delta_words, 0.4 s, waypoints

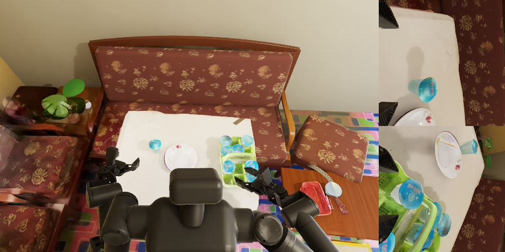R 266 1103 439, -53 57 63, 77 0 64, 69. L -303 1082 528, 26 58 77, 95 -3 -31, 108. Camera 1232, 0 84 55, 100 0 0

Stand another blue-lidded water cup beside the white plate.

R right 101 down 18 near 42 cw 4 tipright 1 open 1
